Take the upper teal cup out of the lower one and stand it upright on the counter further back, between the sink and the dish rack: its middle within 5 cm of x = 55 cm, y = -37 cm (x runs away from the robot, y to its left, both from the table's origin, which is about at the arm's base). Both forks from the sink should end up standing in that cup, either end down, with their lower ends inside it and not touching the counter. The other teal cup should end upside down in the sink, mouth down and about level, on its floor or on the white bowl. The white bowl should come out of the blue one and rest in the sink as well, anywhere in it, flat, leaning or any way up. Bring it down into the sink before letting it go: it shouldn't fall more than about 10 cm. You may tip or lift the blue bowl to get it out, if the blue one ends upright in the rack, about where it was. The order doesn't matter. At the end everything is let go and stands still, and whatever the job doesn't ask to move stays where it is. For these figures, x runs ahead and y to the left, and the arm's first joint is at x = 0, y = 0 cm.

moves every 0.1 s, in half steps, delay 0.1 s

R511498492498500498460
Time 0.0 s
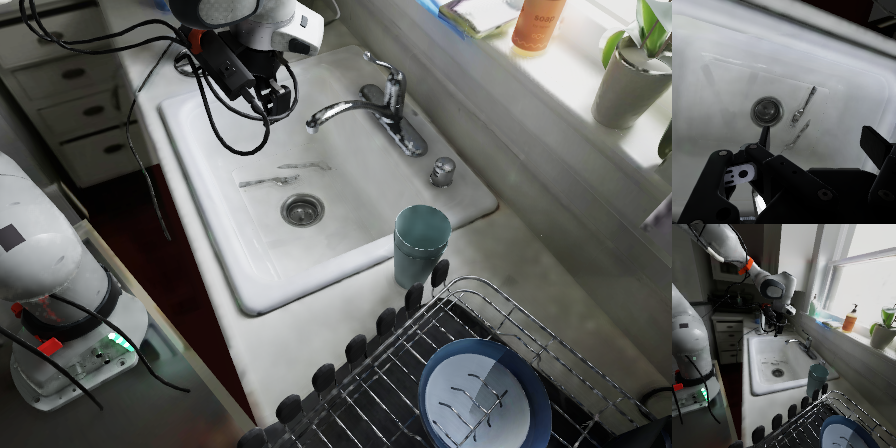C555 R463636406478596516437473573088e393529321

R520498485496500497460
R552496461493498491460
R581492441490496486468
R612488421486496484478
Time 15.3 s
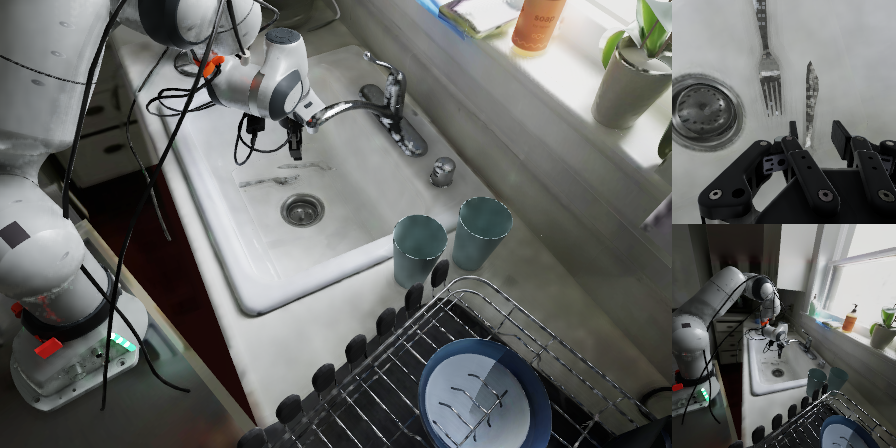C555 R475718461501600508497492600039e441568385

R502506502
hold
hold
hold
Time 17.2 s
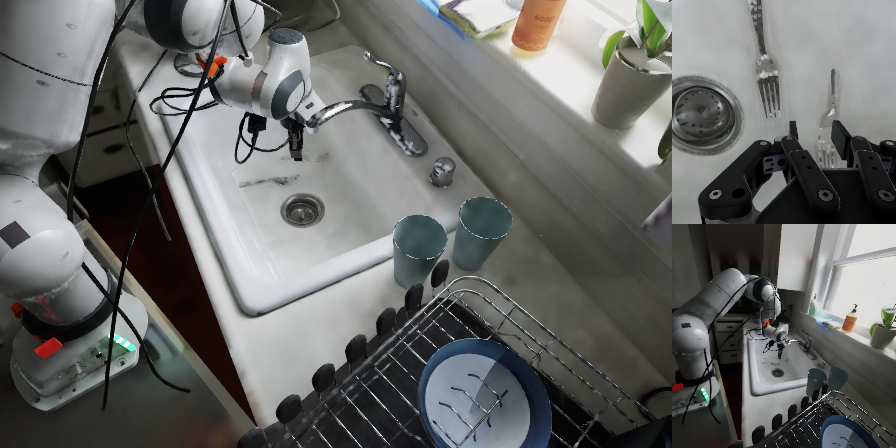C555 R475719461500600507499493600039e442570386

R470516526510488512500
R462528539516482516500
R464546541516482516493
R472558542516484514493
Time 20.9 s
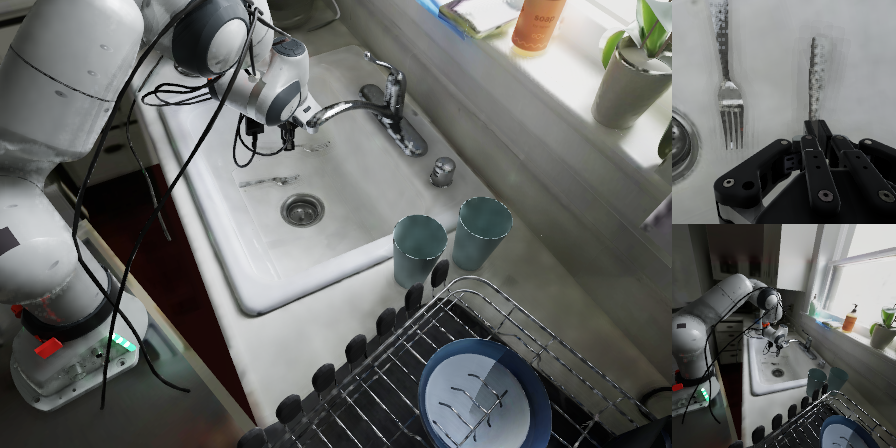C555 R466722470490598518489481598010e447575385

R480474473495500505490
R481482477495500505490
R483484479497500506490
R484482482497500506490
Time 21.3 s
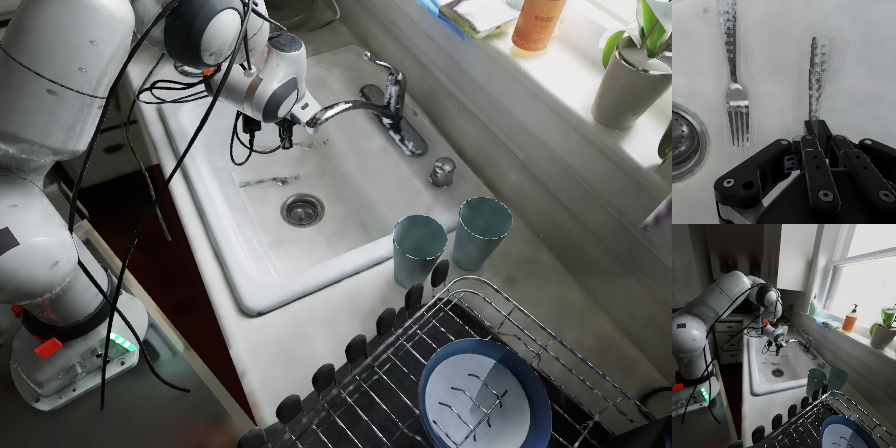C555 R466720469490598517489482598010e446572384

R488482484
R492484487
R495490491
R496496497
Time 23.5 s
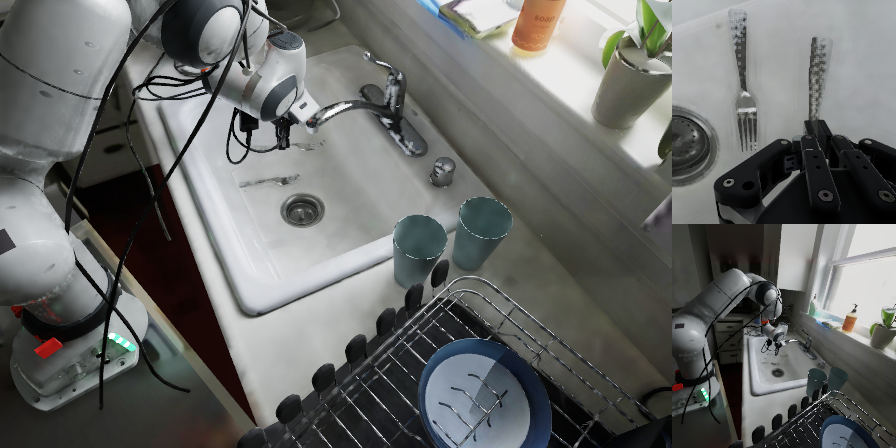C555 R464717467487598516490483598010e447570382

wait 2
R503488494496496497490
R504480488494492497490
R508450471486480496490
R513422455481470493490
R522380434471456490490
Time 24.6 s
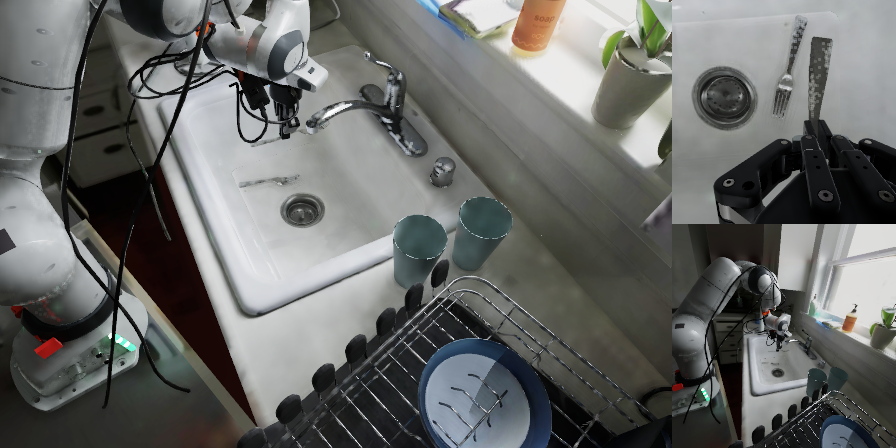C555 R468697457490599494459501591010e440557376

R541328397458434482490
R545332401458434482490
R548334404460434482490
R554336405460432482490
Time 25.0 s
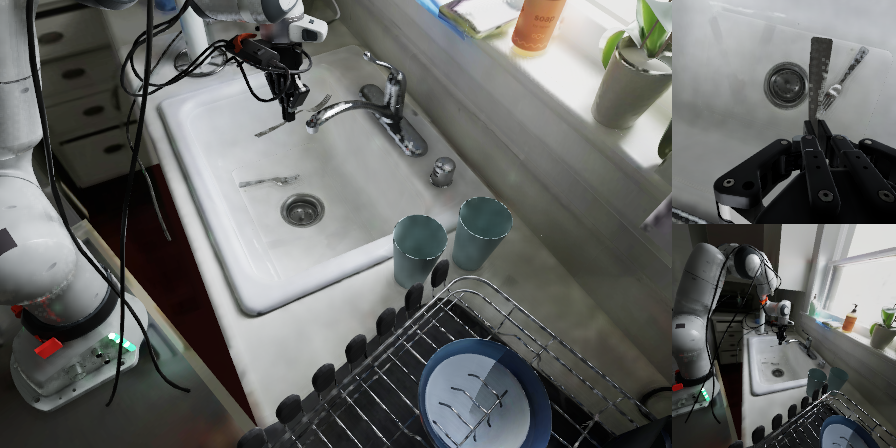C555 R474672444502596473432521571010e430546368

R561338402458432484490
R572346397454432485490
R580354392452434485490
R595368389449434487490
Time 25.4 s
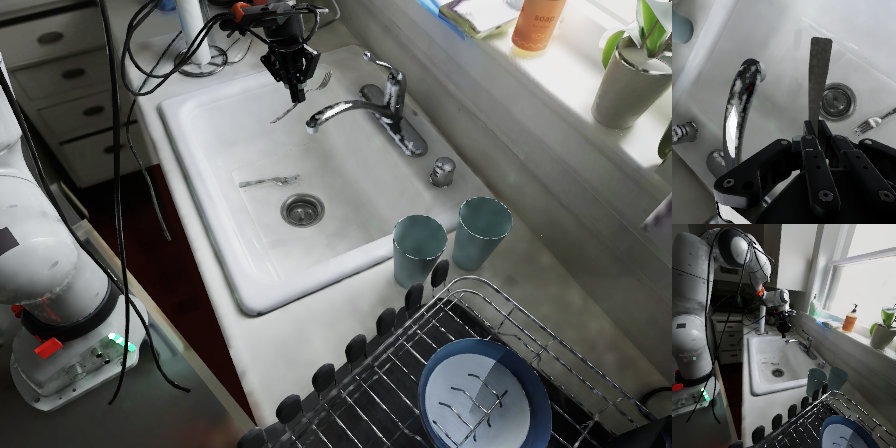C555 R482650431519589458415536538010e422539362

R604380384447436488490
R611398377443438490490
R616412371441440491490
R622430368440444493490
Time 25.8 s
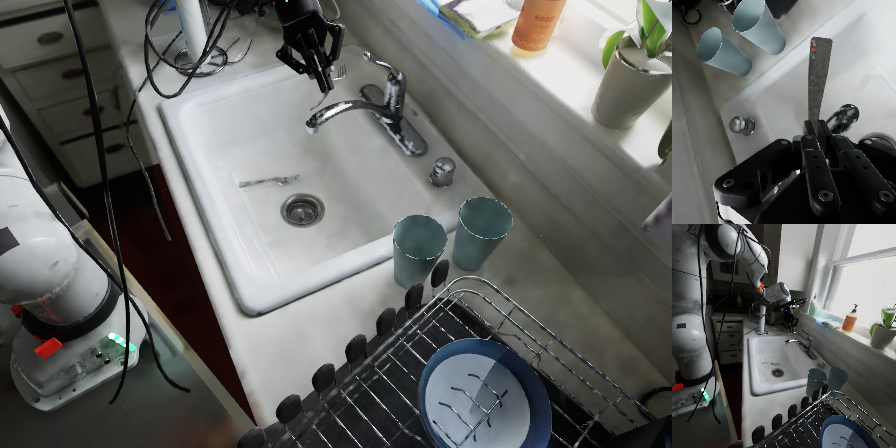C555 R498632416538575445410544498010e418535356

R626444369438446493490
R630456369438450495490
R632464374440450495490
R634472382442450496490
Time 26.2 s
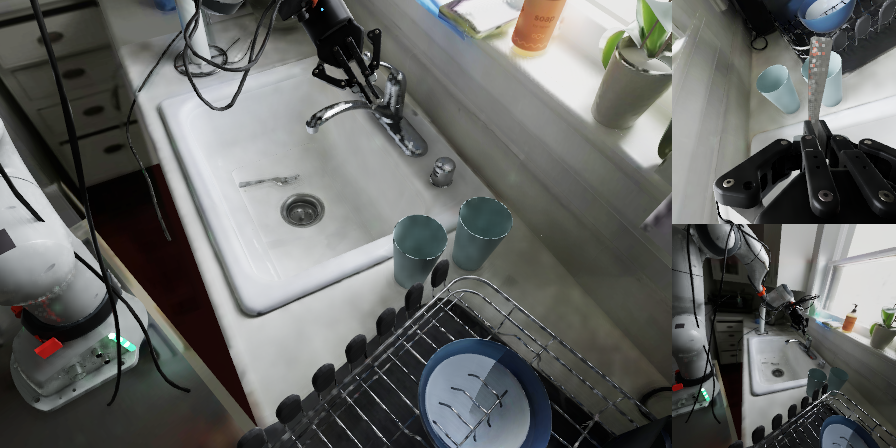C555 R518624397554554436416539462010e418534353

R634474384444448498490
R632476388444448498490
R629476389443448500490
R626478395443452500490
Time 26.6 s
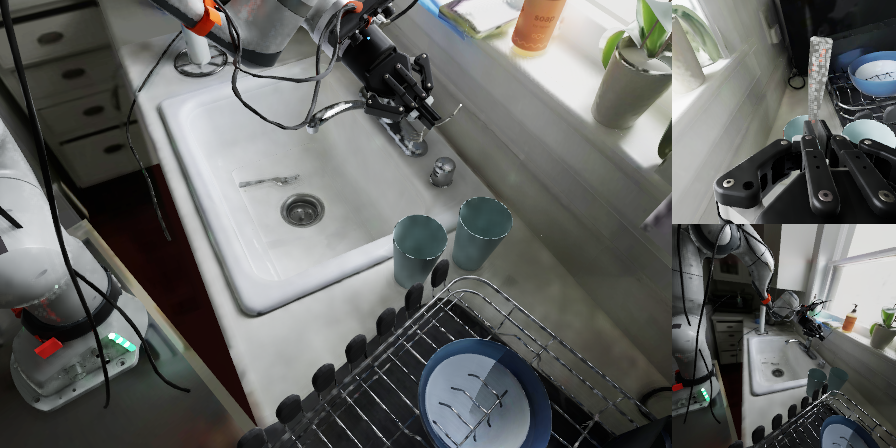C555 R537620381567536435426526438010e421534350

R626482399445454502490
R620492414451464501490
R615504430459470502490
R589532456471478502490
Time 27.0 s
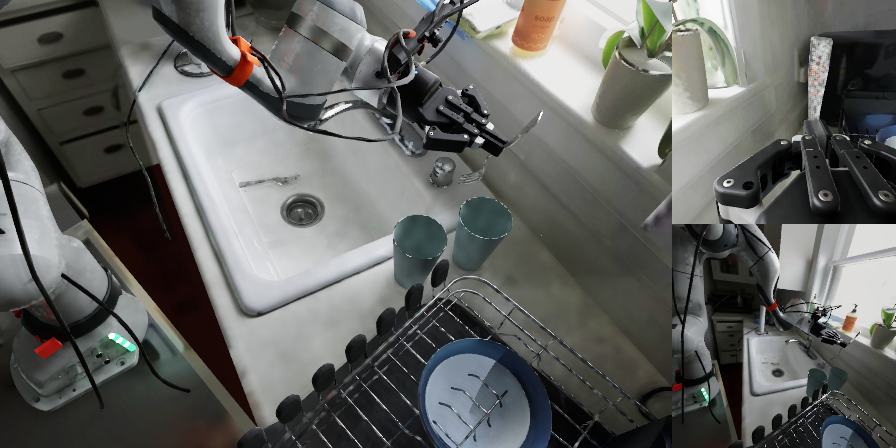C555 R560615361580515442441504419010e425535346

R571552482479482503490
R544582506489486504490
R523602520497490506490
R511616524503492505490
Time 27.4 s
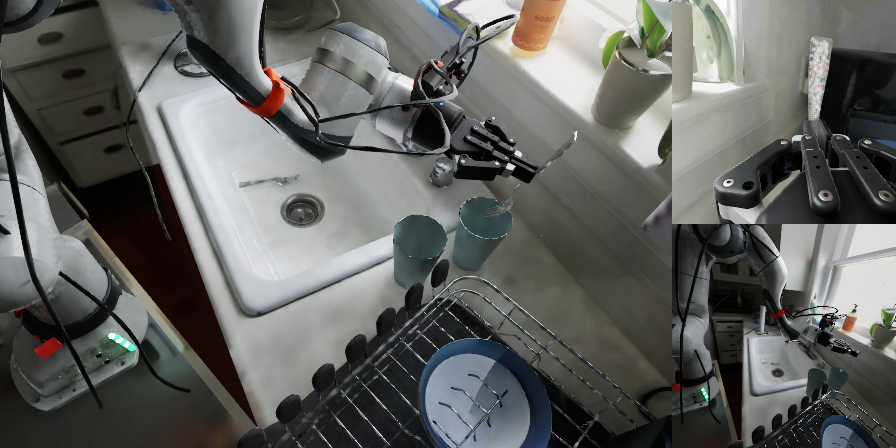C555 R568621354583509445446492417010e432538348

R505618523508492503490
R502612525508492501490
R501606524508492499490
R503584523507492497490
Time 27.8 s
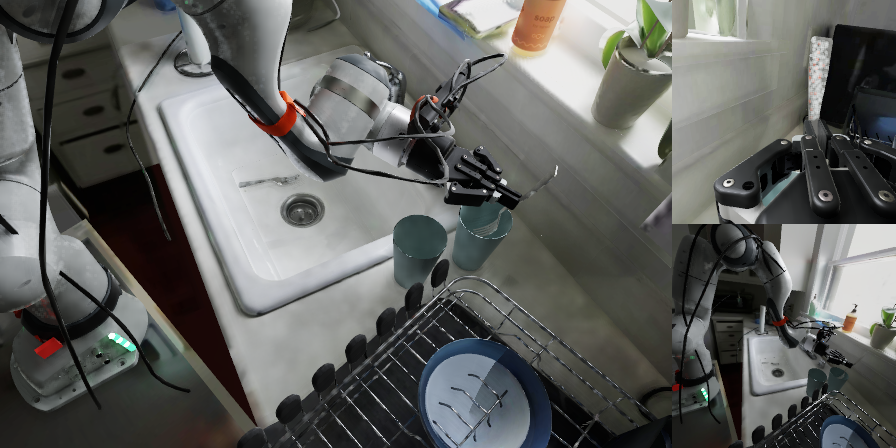C555 R568637355583513446447490416010e439543352

R503566521507494497490
R504546517507494495490
R504532517507494495490
R504520515505494495490
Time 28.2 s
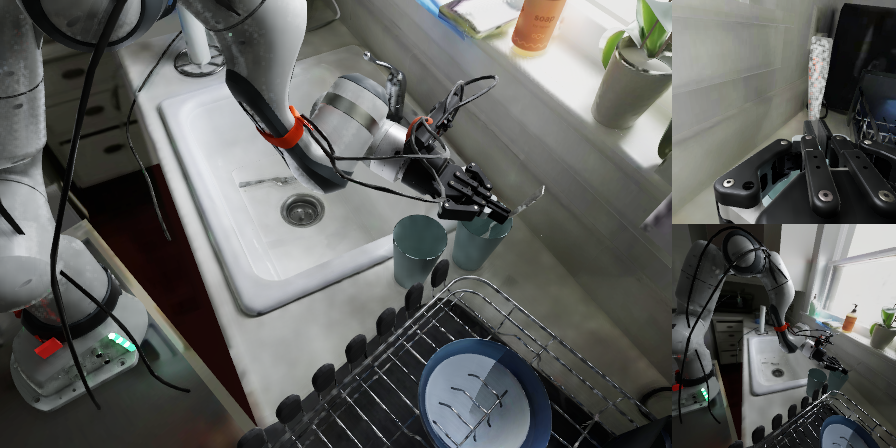C555 R567647356583515446447490416010e444547355

R502514514505494495490
R502510514505494495490
R502510514505494495490
R502508514505494495490
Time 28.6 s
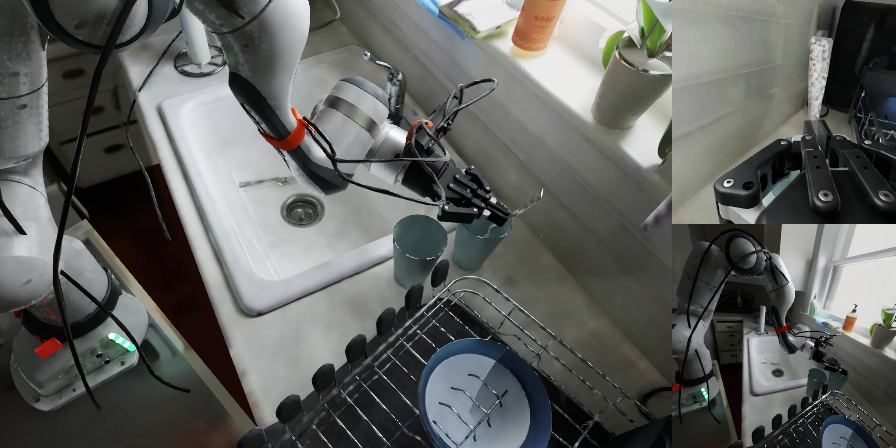C555 R567648356583515446447490416010e444547355

R502508514505494495490
R500508512505496495490
R499506508
R497504504
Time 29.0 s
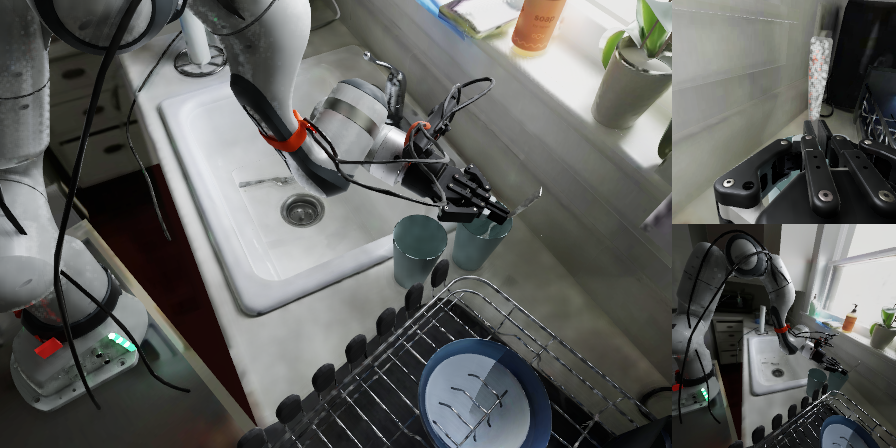C555 R568649358584514448449492415010e445548356

hold
hold
hold
hold
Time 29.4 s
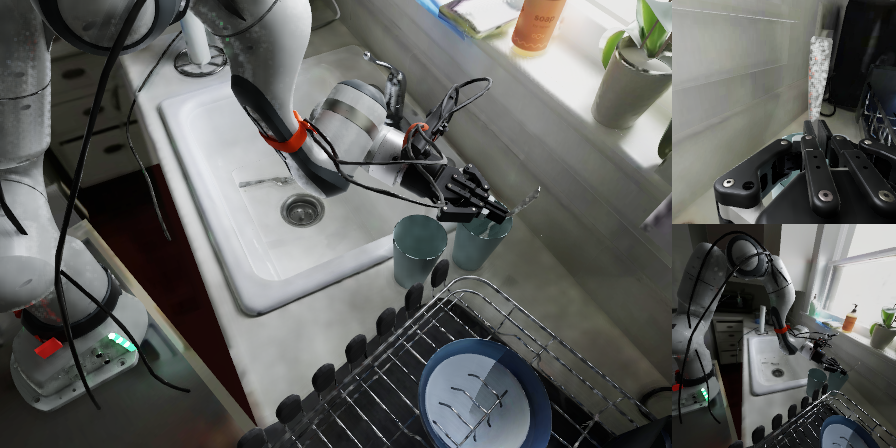C555 R568649358585514449449493414010e445548356

R498498498500500502530
R498498498500500502530
R498498498500500502528
R498498498500500502519
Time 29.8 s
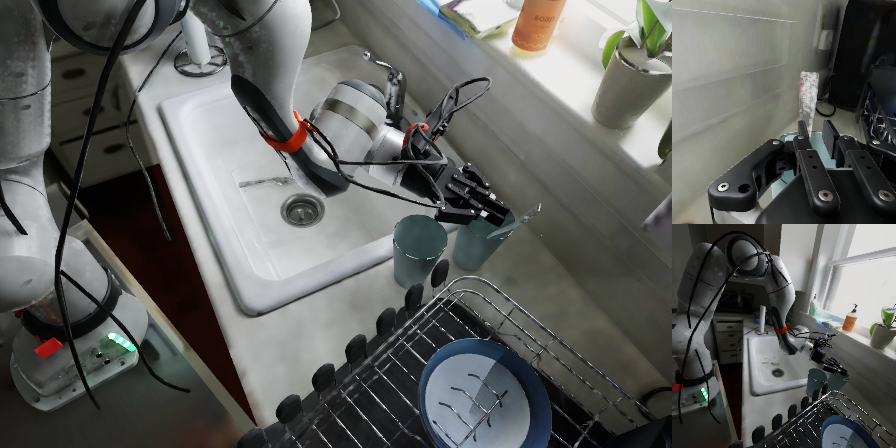C555 R568649358585514449449493414026e445548356

R498498498500500502509
hold
hold
hold
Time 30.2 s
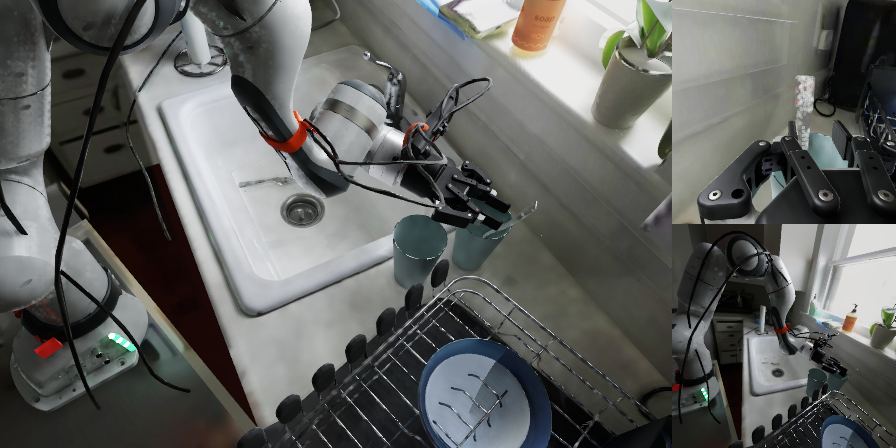C555 R568649358585514448449493414041e445548356

hold
hold
hold
hold
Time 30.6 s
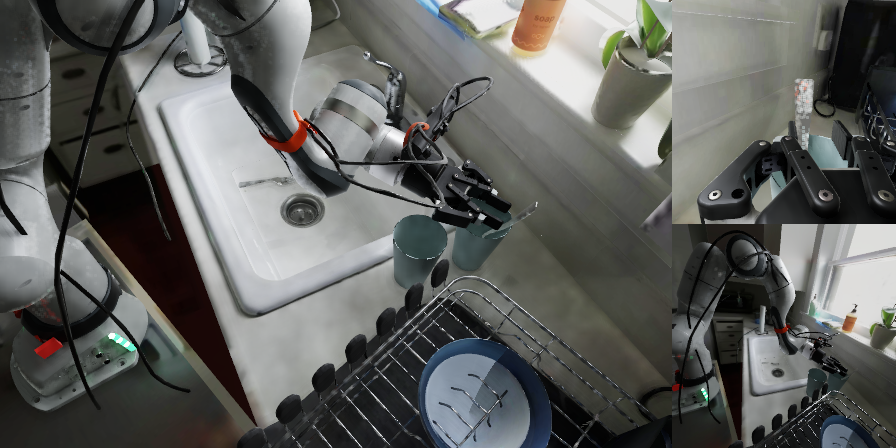C555 R568649358585513448449494414041e445548356

R487496506
R476488515
R441468534
R410448550502502500500
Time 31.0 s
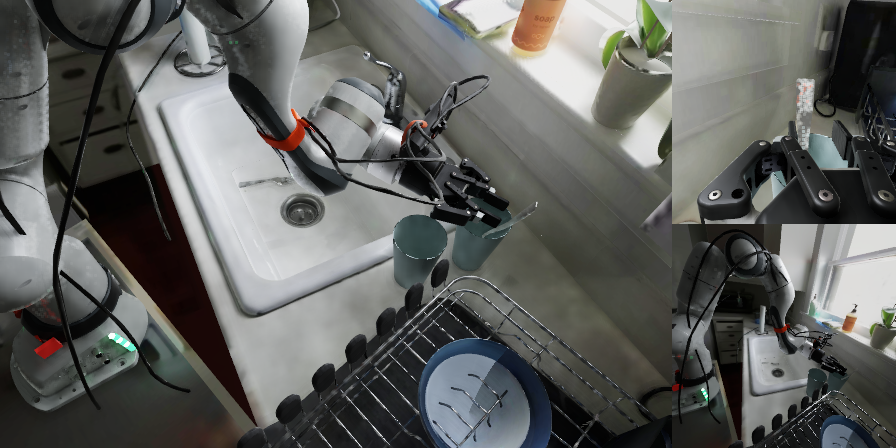C555 R567648360585514449450493414041e443547355

R373442556514512504500
R348442557523520505500
R329454548541530510500
R318466540553538514500
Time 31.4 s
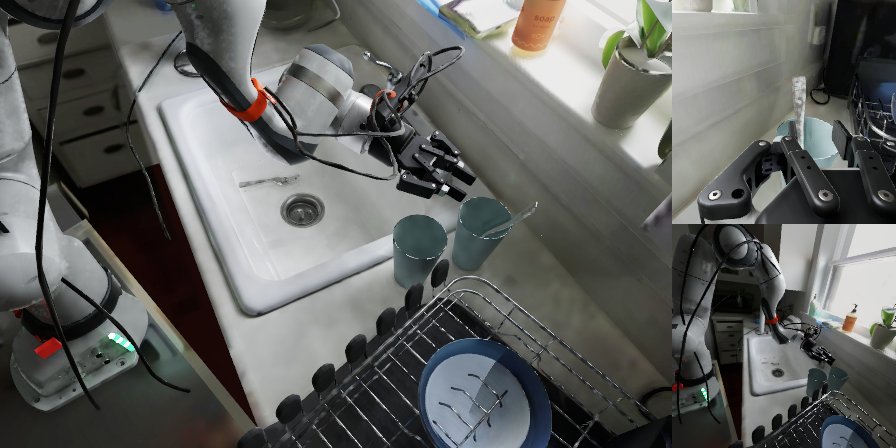C555 R551643369582522447445499416041e433540354

R313474533560544517500
R313480533564546517500
R316492540566546516500
R317504548569548512500
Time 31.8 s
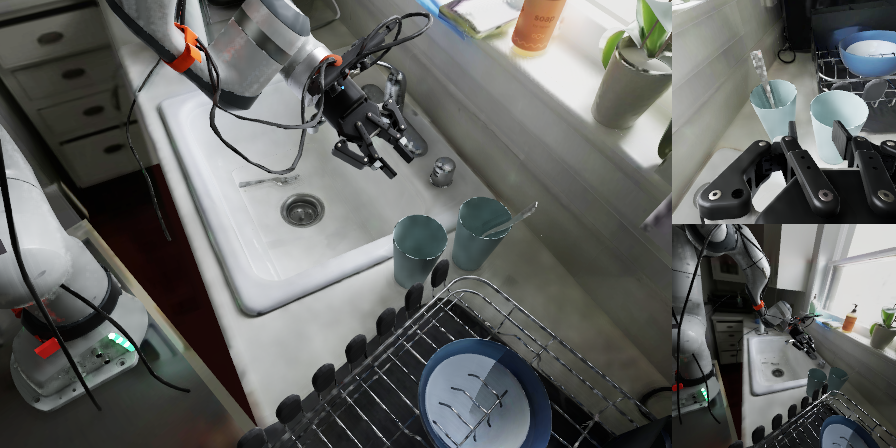C555 R524639376566545440428515432041e418533348

R324522557570554508500
R329538566568560504500
R341560578565566497500
R352576588559570495500
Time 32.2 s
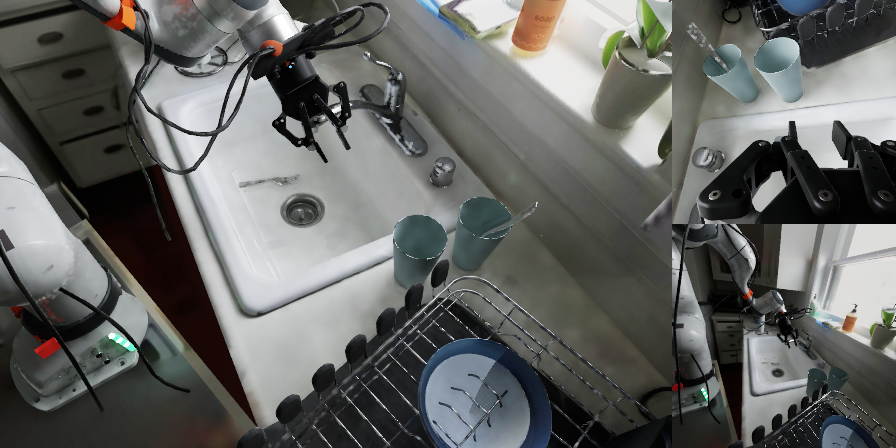C555 R497641385547568444413529461041e406530342

R367596596552576489500
R380610602546578489500
R395626608538582487500
R408638616532584487500
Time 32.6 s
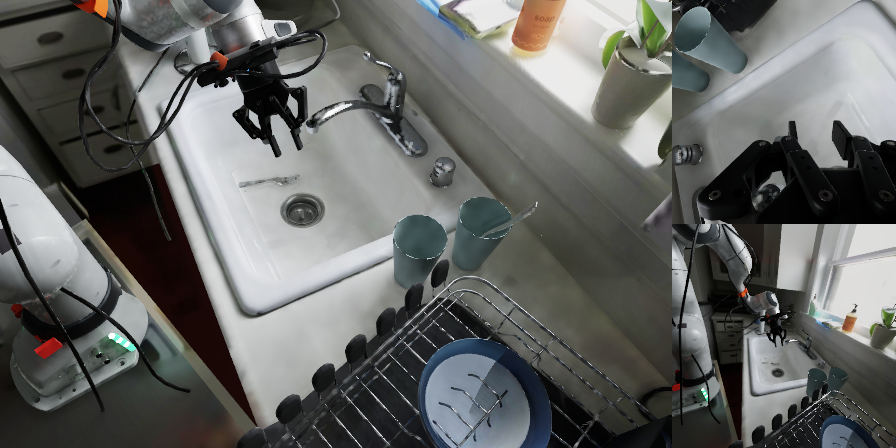C555 R477653397532580450408538501041e406530345

R419646624530586490500
R425652627527588492500
R431656629529590496500
R435658628529590498500
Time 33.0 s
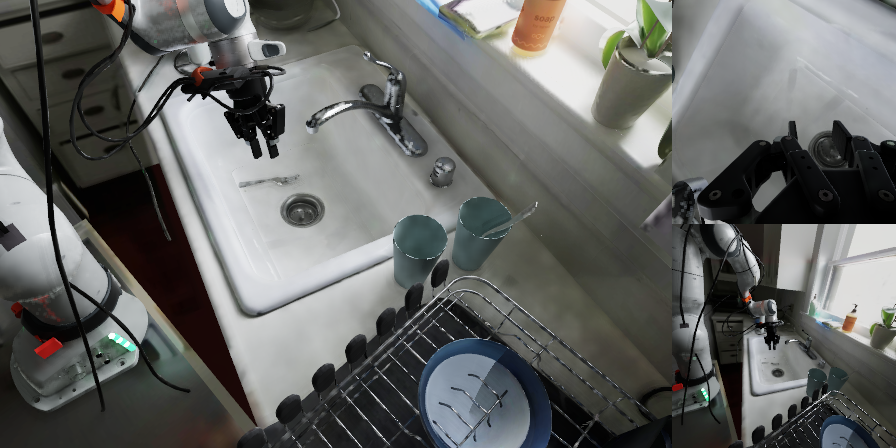C555 R463671412518587454419539543041e416535357

R439660629528590502500
R443660625527590506500
R452662624529588508500
R458662619529586510500
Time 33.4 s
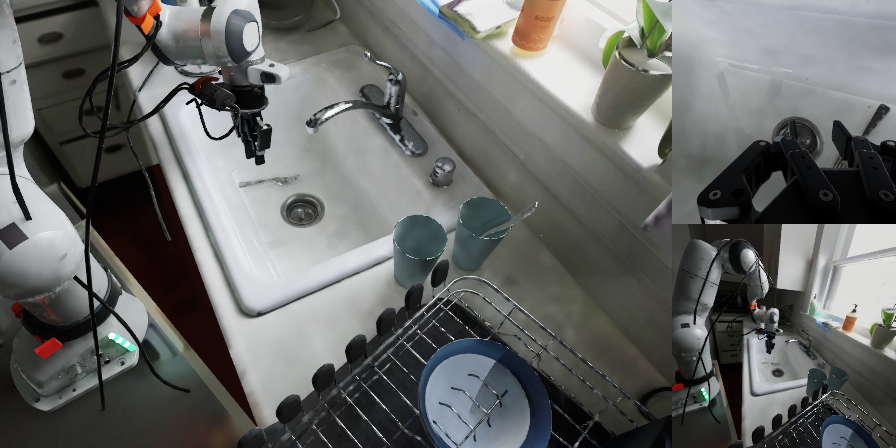C555 R453692429499594466443527578041e427545370

R469648605527576512500
R477634592523568511500
R488604569517552509500
R495580550511540508500
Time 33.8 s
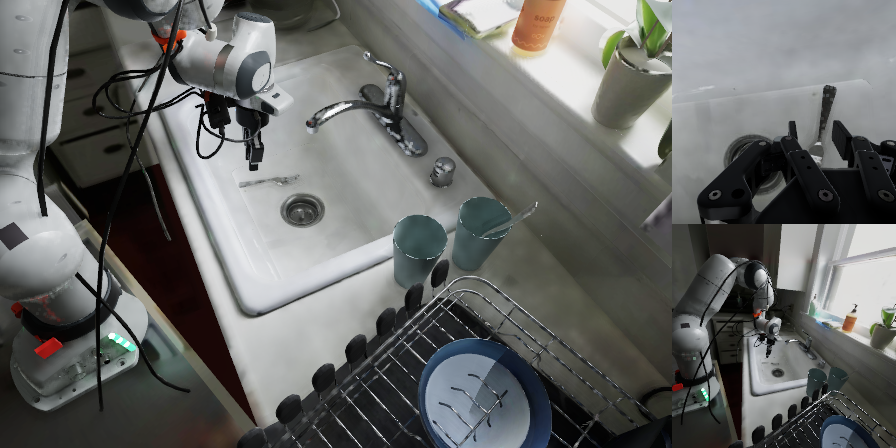C555 R448710443485598484472511595041e435556379

R497552532503528505500
R499534520499520504500
R498524516498514502500
R496520512498512502500
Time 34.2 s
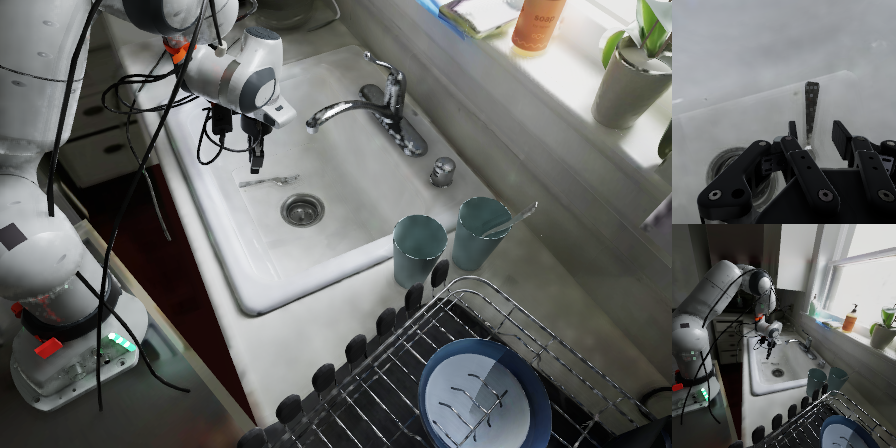C555 R448716447481598490481507598041e438561382

R495520509498510502500
R493520507498510502500
R495520505498508502500
R497516506
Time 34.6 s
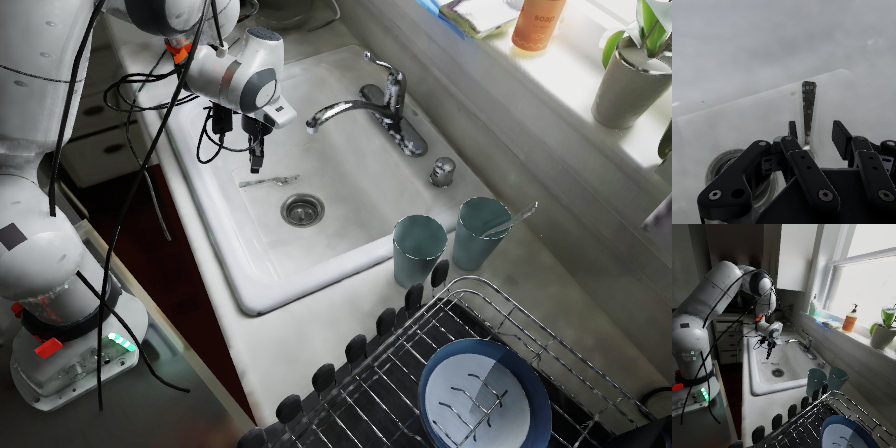C555 R448716447481598490484507598041e438562383

R499510504
R500504502
hold
R504496499
